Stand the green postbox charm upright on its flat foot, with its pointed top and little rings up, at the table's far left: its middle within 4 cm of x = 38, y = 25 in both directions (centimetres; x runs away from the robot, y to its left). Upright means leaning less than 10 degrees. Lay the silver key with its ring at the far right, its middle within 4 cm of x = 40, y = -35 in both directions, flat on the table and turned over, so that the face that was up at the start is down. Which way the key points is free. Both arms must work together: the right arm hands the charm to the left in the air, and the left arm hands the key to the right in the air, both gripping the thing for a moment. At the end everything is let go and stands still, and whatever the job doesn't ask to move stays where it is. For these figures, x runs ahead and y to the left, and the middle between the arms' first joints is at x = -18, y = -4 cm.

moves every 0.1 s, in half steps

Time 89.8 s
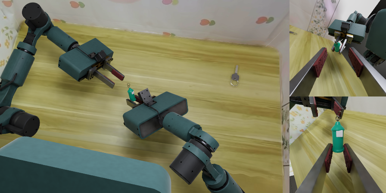C573 R492678302443566550580530553018e564684223 L482671312580501440449449431038e407666285

hold
hold
hold
L506500495
L511502493
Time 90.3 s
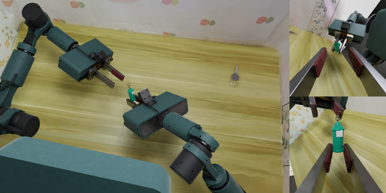C573 R492678302443566550580529553018e564684223 L482671312580502440449449431038e407667284

L519504486500498502500
L524504481
L530506477
L534504476
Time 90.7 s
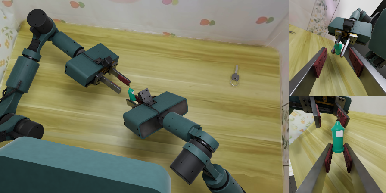C573 R492678302443566550580529553018e564684224 L488672308581503441450448430038e410669281

L528502479
L520502484
L515502488
L509500493
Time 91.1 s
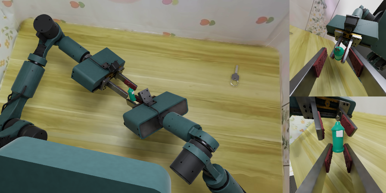C573 R492678302443566550580529553018e564684224 L492672305581503441450448430038e413670278

L504500498502500500462
L502500500502500500462
L500500500500500500478
L500500500500498500484
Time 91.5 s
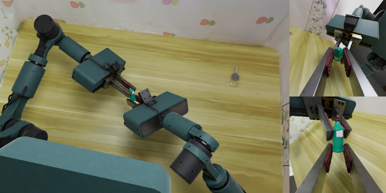C573 R492678302443566550580529553018e564684224 L492672305581503441450449430016e413671278

L500500500500498500484
L500502500500500500484
hold
hold
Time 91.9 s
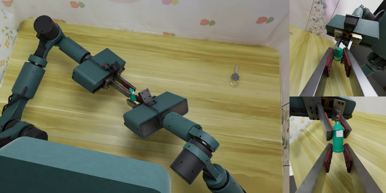C573 R492678302443566550580529553018e564684224 L492672304581503441451449430016e413671277

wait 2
R500500500500500500517
R500500500500500500517
R500500500500500500510
hold
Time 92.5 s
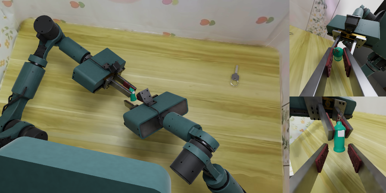C573 R492678302443566550580530553034e565684224 L492672305581503441451449430016e413671277

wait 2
R506492495 L496500502
R511486489 L494500505
R522476481e532496518 L486504516502496504490
R531468474e539494524 L477508527505492506490
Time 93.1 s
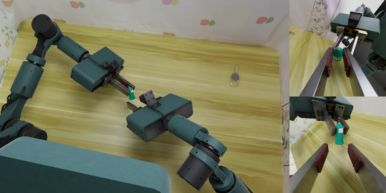C573 R495674299443565550580530553034e567683226 L491673306582504443452449428016e412671278

R535466472 L463520542509482509490
R533464472 L452530556512474515490
R524472481 L443538569516466520490
R515482488 L436544578521460522490
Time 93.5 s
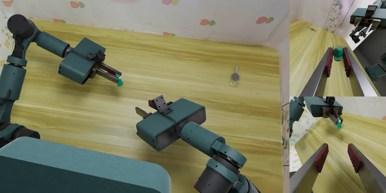C573 R501667294443565550580529553034e570683228 L480679320591520463476454415016e404675275

R507492493 L431546580521458524490
L428546579519456526490
L426546577521456526490
L424544575521456526490
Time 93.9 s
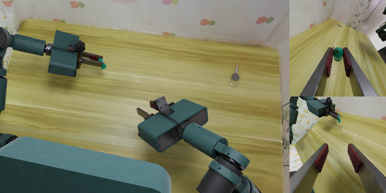C573 R501666293443565550580529553034e570682228 L465689338591541500515467407016e397681268

L422542573519454526490
L420542572521454526490
L421538567521456526490e487522455
L423538563519456524490e495520456
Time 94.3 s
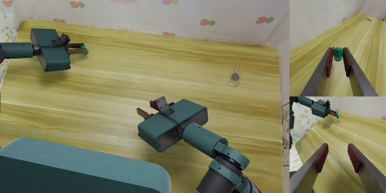C573 R501666293443565550580529553034e570682228 L447697354575554538552488415016e395686260

Re507498507 L437538547514464521490
Re507498507 L449538534510472517490
L470532519507484509490
L485530510502492504490
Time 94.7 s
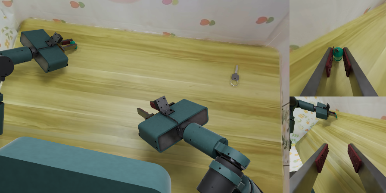C573 R502667293443566550580530552034e571682228 L437704361561558554567500426016e396688253

L494520505
L498512500
L500506500
hold
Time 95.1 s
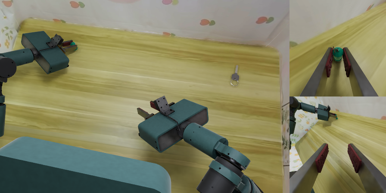C573 R502667293443566550580530553034e571682228 L437707362560558555568500426016e396688252

hold
hold
L500504500
L500506500
L500506498
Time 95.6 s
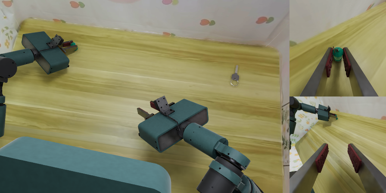C573 R502667293443565550580530553034e571682228 L437708362560558555568500426016e396688252

L500506500
L500506500
L500506500
L500508500
